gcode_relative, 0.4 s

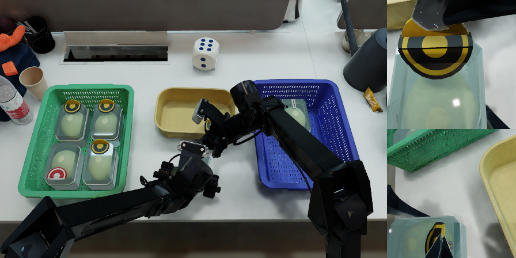R 404 0 109, -6 76 -64, 91 -22 -35, 2. L 344 18 54, 62 -16 -77, -25 -97 -1, 78. Camera -1 4 872, 51 1 -86, 2 -100 0

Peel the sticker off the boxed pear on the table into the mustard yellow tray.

T1 G91 G1 X3.5 Y-4.2 Z6.1 A-0.2 B0.3 C-0.2 S0.0
T2 G91 G1 X-0.2 Y-1.1 Z0.6 A-0.9 B-0.5 C0.2 S62.8
